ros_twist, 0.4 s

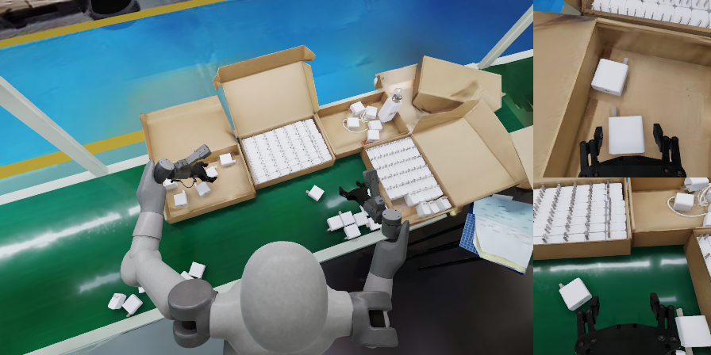R 462 -293 120, 73 30 -61, 36 -93 -2, 70. L 544 298 48, 36 -52 -78, -81 -58 1, 70. Camera 37 44 1219, 38 0 -92, 2 -100 1

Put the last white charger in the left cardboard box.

right_twist: {linear: {x: 0.004, y: 0.165, z: -0.061}, angular: {x: -0.24, y: 0.35, z: 0.84}}
right_gripper: {position: 0.070}
left_twist: {linear: {x: -0.048, y: 0.131, z: 0.188}, angular: {x: 0.09, y: 0.06, z: 0.22}}
left_gripper: {position: 0.070}
